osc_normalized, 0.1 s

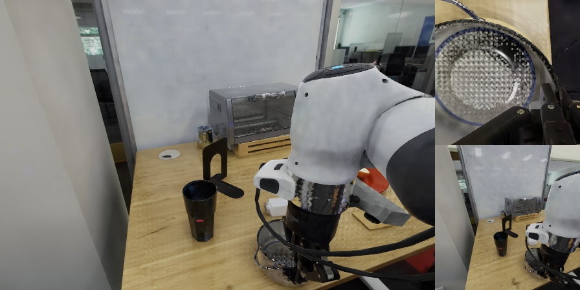R 394 251 43, -2 0 -100, -82 57 2, 5. Camera 311 525 414, 66 -62 -42, -70 -72 -3

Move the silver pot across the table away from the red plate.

[0.000, 0.000, 0.000, -0.003, -0.002, 0.000, 1.00]
